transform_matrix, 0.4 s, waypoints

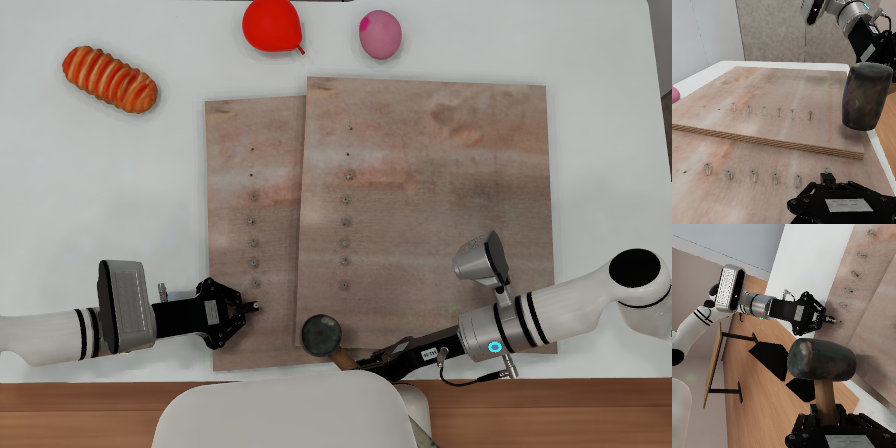R 136 -63 106, -26 85 -47, 34 -37 -86, 24. L 221 75 37, 17 -84 -52, -98 -20 0, 1. Camera 144 -11 881, 22 -3 -98, -2 -100 3
right matrix: 0.904 0.342 -0.257 0.136 0.382 -0.372 0.846 -0.063 0.194 -0.863 -0.467 0.106; gripper: 0.024
left matrix: 0.105 -0.980 0.170 0.221 -0.504 -0.200 -0.840 0.075 0.857 0.003 -0.515 0.037; gripper: 0.001

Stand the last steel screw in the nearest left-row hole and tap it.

right matrix: 0.904 0.340 -0.258 0.136 0.382 -0.374 0.845 -0.063 0.191 -0.863 -0.468 0.106; gripper: 0.000
left matrix: 0.109 -0.979 0.174 0.221 -0.507 -0.205 -0.837 0.078 0.855 0.003 -0.519 0.032; gripper: 0.000
